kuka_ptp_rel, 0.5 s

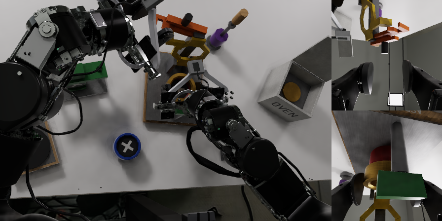R joints 14 3 -44 95 6 -32 -67, 316 -3 68, 60 6 -80, -12 99 -1, 71. L joints -41 -45 37 97 -65 -30 43, 377 93 259, 47 -75 -47, 85 53 0, 45. Camera 145 200 707, 17 -25 -95, -2 -97 25

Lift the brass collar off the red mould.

R: PTP_REL {A1 1.25, A2 -0.46, A3 0.85, A4 4.29, A5 -2.81, A6 0.45, A7 -5.34}
R: GRIP(54.1)
L: GRIP(45.3)
